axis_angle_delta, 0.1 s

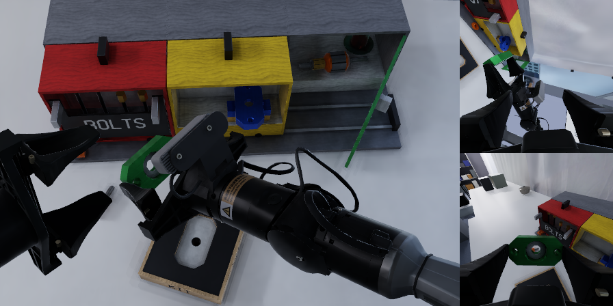R 266 109 221, 51 75 -44, 79 -60 -12, 84. L 200 149 340, 70 -67 -26, 30 -5 95, 81. Camera -9 17 755, 48 0 -88, 1 -100 0

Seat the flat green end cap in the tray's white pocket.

right position: 1.6 -0.8 0.3; rotation: -0.98 0.09 -0.18 4.5; gripper: 7.7
left position: 0.7 0.6 -1.9; rotation: 0.69 0.71 0.11 3.5; gripper: 8.0
